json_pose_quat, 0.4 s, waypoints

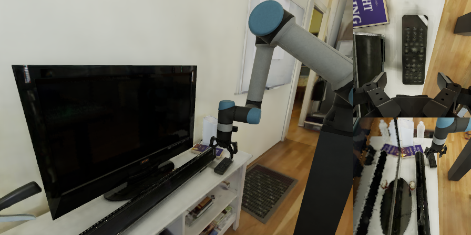R 426 239 395, 0 0 -100, -98 -18 0, 85. Camera -6 985 868, 70 -66 -29, -69 -73 0
{"arm": {"position": [0.426, 0.239, 0.395], "rotation": [0.001, 0.767, -0.642, 0.001], "gripper": 0.085}}

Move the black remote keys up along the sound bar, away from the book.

{"arm": {"position": [0.420, 0.240, 0.391], "rotation": [0.004, 0.766, -0.643, -0.002]}}
